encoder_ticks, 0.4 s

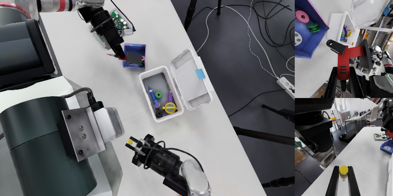R joints -66 -63 98 -104 26 -48 -29, 96 -61 225, -60 73 -33, 80 56 -20, 18. L joints -2 59 -14 -73 -47 -75 -63, 196 307 173, 11 -87 -48, 24 -44 87, 26. Camera 182 -23 918, 6 14 -99, 91 -40 0
1299,1329,3161,861,2344,1501,1713,18,2023,2721,1894,1221,1512,1190,1326,26

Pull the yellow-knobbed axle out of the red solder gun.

1299,1329,3161,861,2344,1501,1713,0,2032,2678,1854,1152,1362,1244,1539,0
